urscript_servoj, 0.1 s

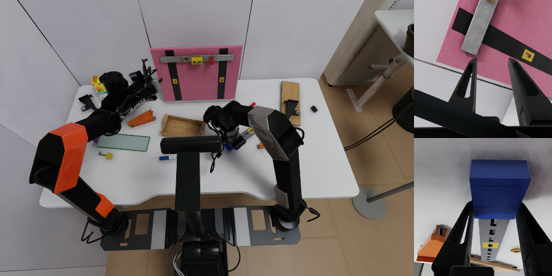R joints 43 116 -83 58 -17 -83, 271 -155 17, 15 -21 -97, 82 58 0, 40. L joints -23 94 -64 -24 -11 60, 422 122 262, 82 -55 -16, -41 -38 -82, 32. Camera -147 -32 806, 49 -1 -87, -5 -100 -1
servoj([0.7449, 2.0162, -1.4552, 1.0068, -0.3029, -1.4542]) # right
rq_move(155) # right
servoj([-0.3966, 1.6359, -1.1237, -0.4172, -0.1897, 1.0395]) # left
rq_move(174) # left

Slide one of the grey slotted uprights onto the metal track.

servoj([0.7487, 2.0116, -1.5133, 1.0676, -0.3062, -1.4429]) # right
rq_move(187) # right
servoj([-0.3923, 1.6414, -1.1316, -0.4397, -0.2388, 1.0006]) # left
rq_move(171) # left
